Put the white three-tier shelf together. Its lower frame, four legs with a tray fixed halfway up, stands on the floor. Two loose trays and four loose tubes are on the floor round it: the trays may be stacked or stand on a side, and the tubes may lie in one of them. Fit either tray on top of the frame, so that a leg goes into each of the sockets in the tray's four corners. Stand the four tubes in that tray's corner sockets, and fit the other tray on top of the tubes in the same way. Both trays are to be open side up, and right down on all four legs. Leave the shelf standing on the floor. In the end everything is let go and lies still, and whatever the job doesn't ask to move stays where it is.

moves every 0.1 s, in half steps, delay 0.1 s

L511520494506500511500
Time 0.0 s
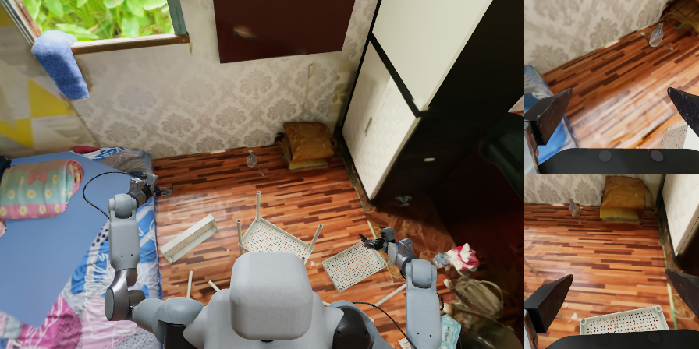C557 R626811384472557577594500534101e626769237 L398814444530561574593501462102e398782299

L521540487510500521500
L546560475513502532500
L553562471518500542500
L575544459518508542482
L591528448514516541482
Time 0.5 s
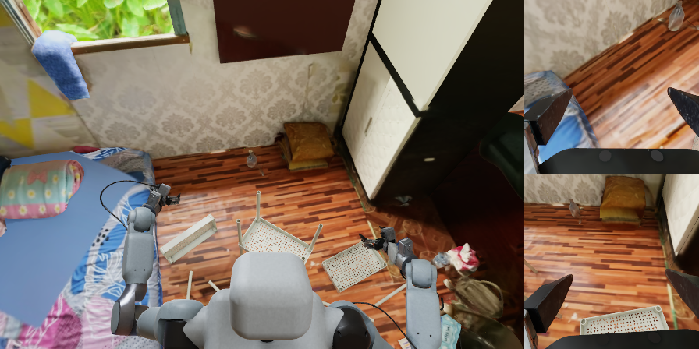C557 R626811384472557577594500534101e626769237 L404825439512557581589531465100e401788288

L588510434518524539460
L589506422521532533470
L573530412521526533464
L560546414523520536478
L555570414525514538474
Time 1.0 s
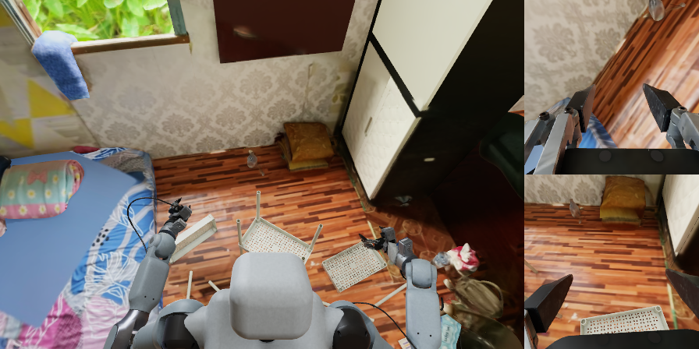C557 R626811384472557577594500534101e626769237 L422829423510544589563566460050e401788267

L546580420526508536483
L539588424523502536487
L530594429524498539494
L527594437524498539500
L520600442522496538500
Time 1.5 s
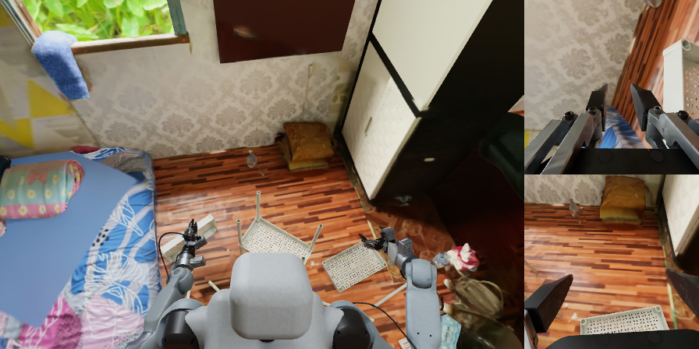C557 R626811384472557577594500534101e626769237 L431846405502520598532593481026e409791253

L510594455519494538500
L506588464518492536500
L495564485515494528500
L493548499507496518500
L489520506503498511500
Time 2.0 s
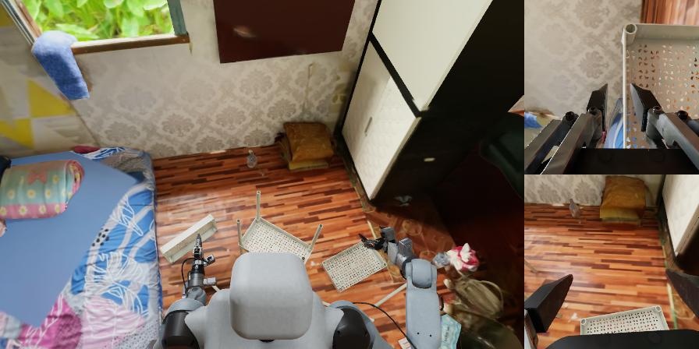C557 R626811384472557577594500534101e626769237 L433864397494501600503600499026e423800257

L497508503
hold
hold
hold
L489498520
L477498539
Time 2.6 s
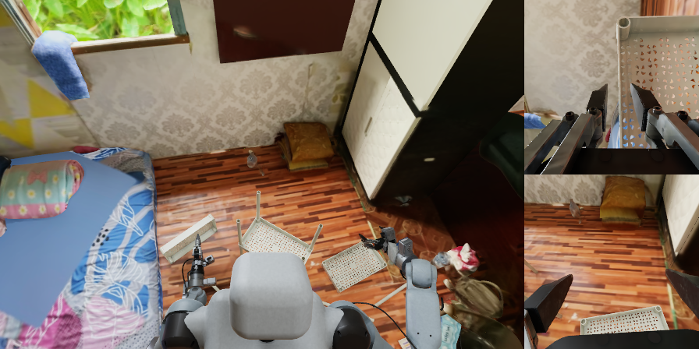C557 R626811384472557577594500534101e626769237 L432866398493500600500600500026e424802260

L466496550
L463498550
L471500536
L481500523
L492502509
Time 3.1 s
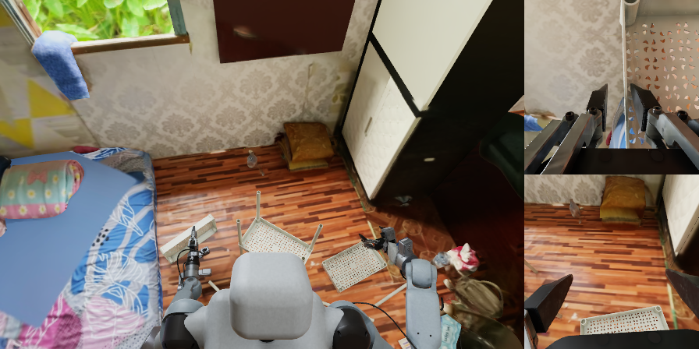C557 R626811384472557577594500534101e626769237 L426865408493500600500600500026e423802267

L494502503
L497502500501500499474
L496500502501500499474
L499500501499500499484
hold
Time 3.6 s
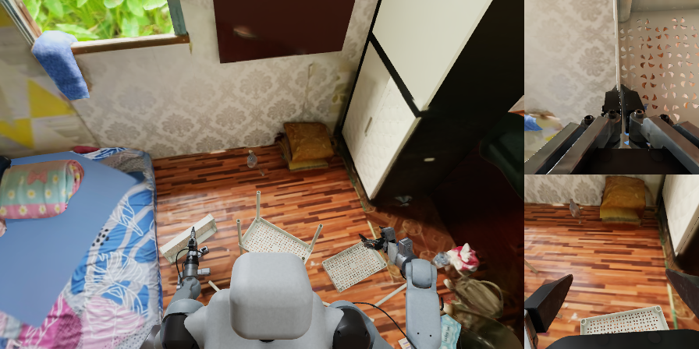C557 R626811384472557577594500534101e626769237 L425866409494500600500600500003e423803268

L499496501
L496500499
hold
hold
hold
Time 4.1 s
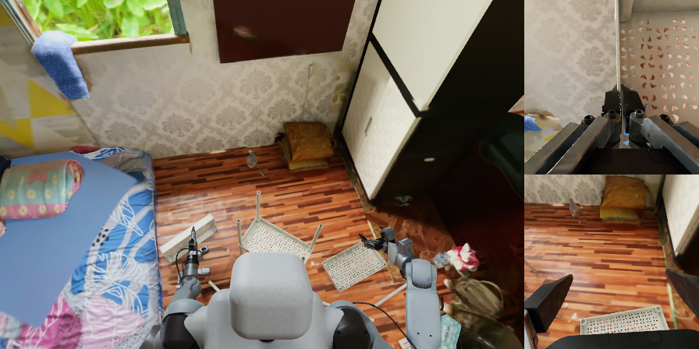C557 R626811384472557577594500534101e627768237 L425865409494500600500600500003e422802267

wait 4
R502522483496494496500 L500476500
R504546467491488492500 L501450501497502500498
R509578445483484489500 L503412508493508496498
R508594430477478486500e532444495 L506386511489514495498
R511602422474476486500e535440503 L510362513484520493498
R511604419473476485500 L516356512481526491498
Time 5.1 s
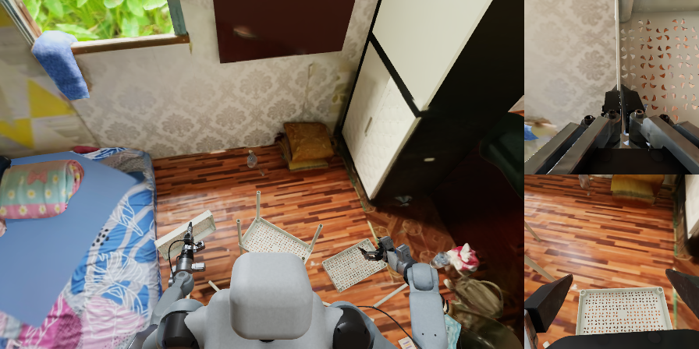C557 R627827372468568565588496547101e631761236 L424850410500511599503599489003e408792261

R512606418473476485478 L519352512477532489498
R512602418476474485478 L517356511474532492498
R514600413477474484468 L516354507474534492498
R514598411480474483479 L518358501473536494498
R511594411481472482472 L516364498473534496498
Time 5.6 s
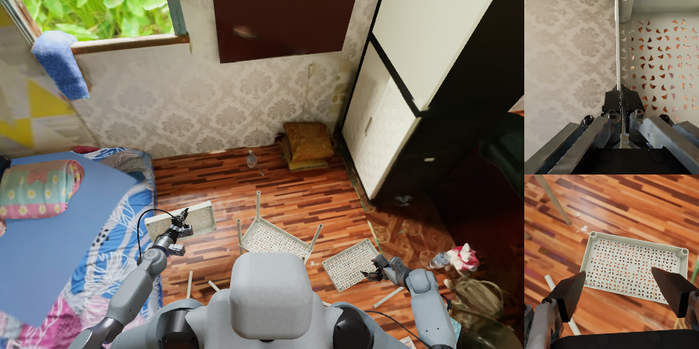C557 R630852352467585542574496567071e638751241 L427816411529534589506593463003e382762261

R512594409481472479481 L518366495472534498498
R514590411483470478474 L524374490470534499498
R513590408484470479482 L525374488473532499498
R513590408483472478482 L535380484472530501498
R512588409483472478490 L543382483470530502498
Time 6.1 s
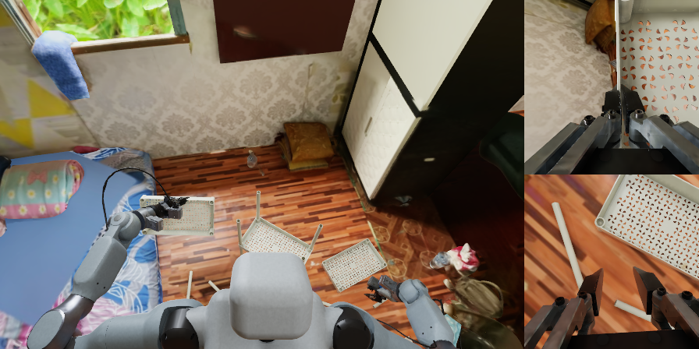C557 R634875329477595520552495585033e641747245 L435784407555555562494577437003e372733273

R509582418484472479494 L562392482472528503498
R510580423484474479500 L570408479470524505498
R506564445488480483500 L587426473470524505498
R501550465491486489500 L594438477472520506498
R501526484496492493500 L604456478472518503498
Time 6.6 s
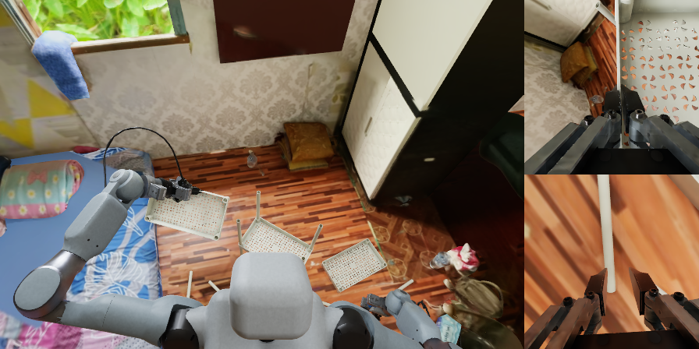C557 R636896311493600503529499596026e641751249 L459758398566570526473555420003e378696295

R498508496 L611462479472516503498
L614474482472514503498
L617478485473512502498
L617488487475512501498
L620490490475512501498
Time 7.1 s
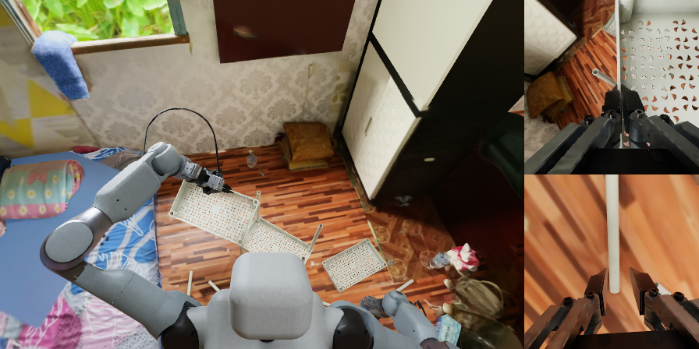C557 R636897310494600502529500596026e641752250 L487751393567574500463535414003e394678315

L622496494473510499498
L623498496474510498498
L622504497473508496498
L623506499474508495498
L616510500476510496498
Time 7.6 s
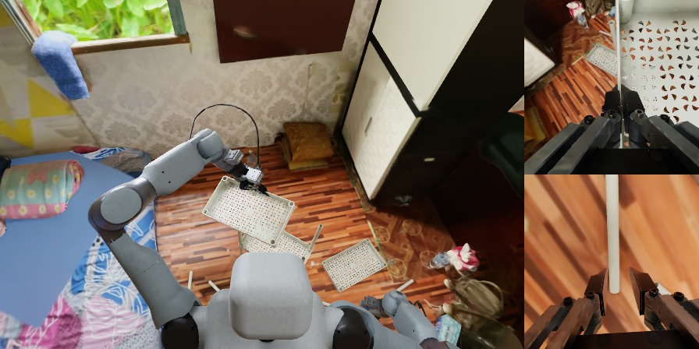C557 R636897310494600502528500596026e641752250 L523751389568568473453512412003e418676339

L609514502476510496498
L585516504482506496498
L561520503487504496498
L528510505494502497498
L507502507
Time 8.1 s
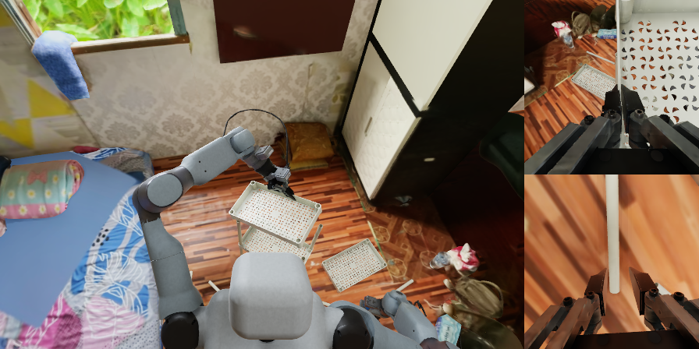C557 R636897310494600502528500596026e641752250 L542755387567562459447500415003e435683352

L496494507
L497496506
L497496503
L497496503
L497498503
hold
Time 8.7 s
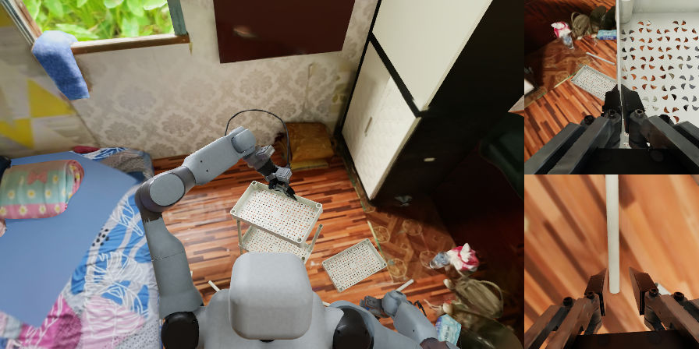C557 R636897310494600502528500596026e641752250 L542755388567561459447500415003e436684353

hold
L501512499
L503526497
L504524493
L507516490
L506508494
L503506497
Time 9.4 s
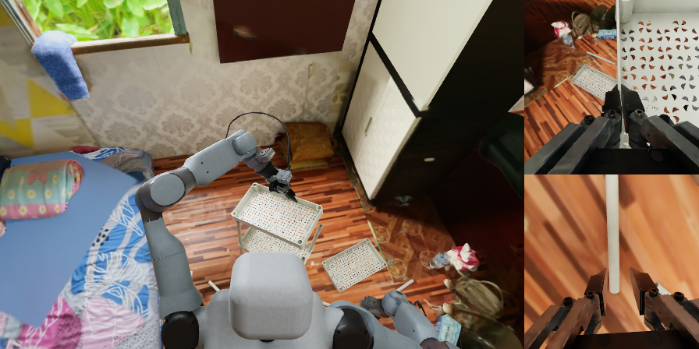C557 R636897310494600502528500596026e641752250 L543758387568561459448501415003e436685353

L501504499
L501504499
L503504497
L501504499
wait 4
L504502496
L507502493
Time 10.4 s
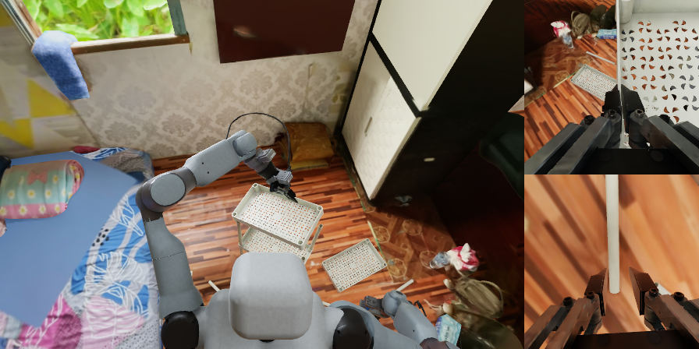C557 R636897310494600502528500596026e641752250 L544758387568561459448501415003e436685353

L508500491
L507498493
L507500496
L506500497499500501498e496510504
L506506497502500504498e496510504
